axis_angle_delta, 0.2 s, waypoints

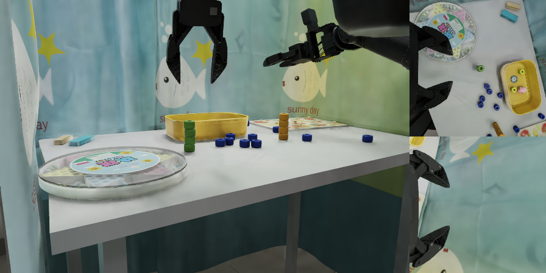R 591 -225 219, 94 15 -29, 16 -99 -1, 92. L 250 286 177, 24 -8 -97, -34 -94 0, 65. Camera -363 626 194, 84 -50 -19, -51 -86 0

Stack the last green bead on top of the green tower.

done
